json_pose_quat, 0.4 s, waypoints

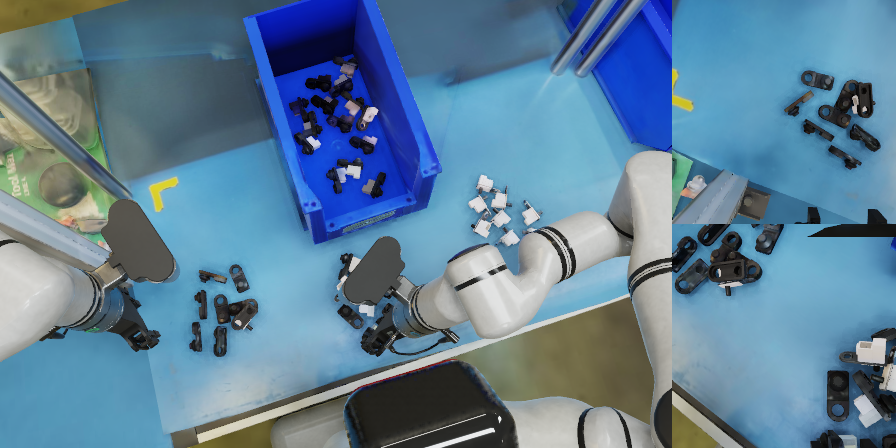R 186 -29 33, 2 28 -96, 56 -80 -22, 34. L 289 277 149, 0 0 -100, -95 -32 0, 44. Camera 134 53 908, 26 -8 -96, -30 -95 0
{"right": {"position": [0.186, -0.029, 0.033], "rotation": [0.131, -0.947, -0.288, -0.050], "gripper": 0.034}, "left": {"position": [0.289, 0.277, 0.149], "rotation": [0.002, 0.814, -0.581, 0.000], "gripper": 0.044}}

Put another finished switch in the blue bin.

{"right": {"position": [0.186, -0.029, 0.031], "gripper": 0.000}, "left": {"gripper": 0.045}}
